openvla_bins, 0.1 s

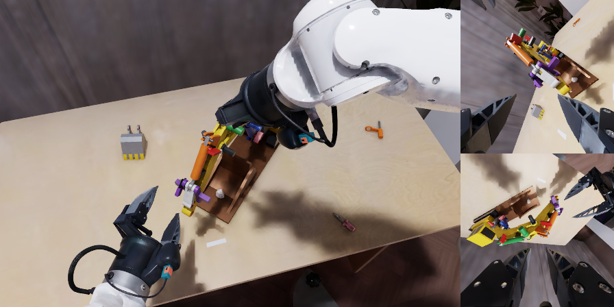R 7 -64 580, -40 17 90, -82 37 -43, 27. L -127 103 674, 23 -64 74, 44 74 51, 73. Camera 819, 0 -54 -84

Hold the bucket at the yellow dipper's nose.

136 129 130 123 131 142 83 123 124 131 117 133 120 220
